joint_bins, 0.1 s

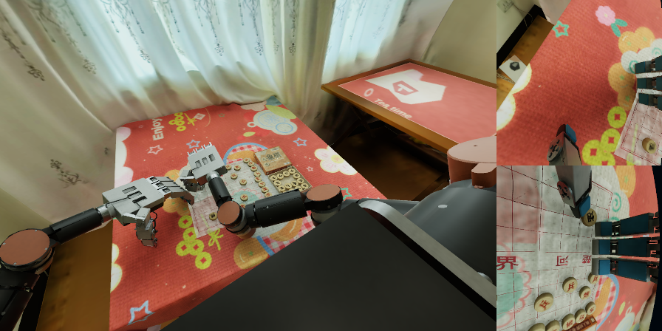R joints 143 -107 -3 39 -36 -70 -79, 647 -145 14, 6 -13 -99, -77 62 -13, 15, tips -98 -68 134, -92 -100 129, -61 -107 118, -35 -122 113. L joints -128 -91 -57 63 -74 -45 -115, 526 47 32, -3 24 -97, 78 -60 -17, 145, tips -104 36 147, -159 207 125, -127 221 126, -95 234 127. Torso joints 420. Base. Head -32 46. Camera 120 -32 613, 60 -36 -71, -52 -85 0

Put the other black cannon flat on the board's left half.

131 129 120 130 137 126 130 51 128 128 128 128 128 128 124 121 134 124 121 134 128 128 128 128 128 128 128 254 128 128 128 128 128 128 128 128 128 128 128 128 128 128 128 128 128 128
